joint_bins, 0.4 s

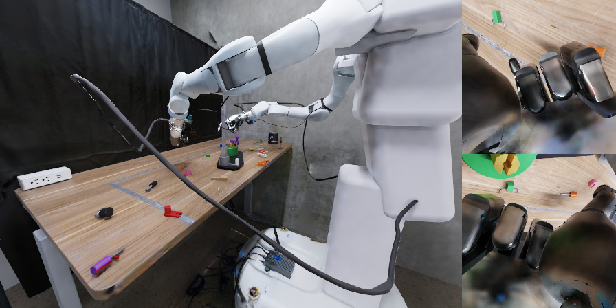R joints -41 -41 -23 -101 -11 -2 32, 570 -50 159, -8 70 -71, -99 -10 2, 90, tips -35 -112 245, -35 -220 245, -5 -142 145, 21 -138 143, 37 -147 131. L joints 6 47 52 -80 -39 46 -21, 667 151 144, -6 -89 -45, 53 35 -77, 47, tips -46 139 232, -47 198 231, -20 155 132, 0 156 130, 15 166 116. Camera 20 779 294, 52 -82 -26, -84 -54 0

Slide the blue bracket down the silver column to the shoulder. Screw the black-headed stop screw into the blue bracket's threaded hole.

151 120 118 131 111 120 145 250 128 128 128 128 128 128 128 128 128 128 128 128 128 128 128 138 124 113 121 123 139 169 121 128 128 128 128 128 128 128 128 128 128 128 128 128 128 128
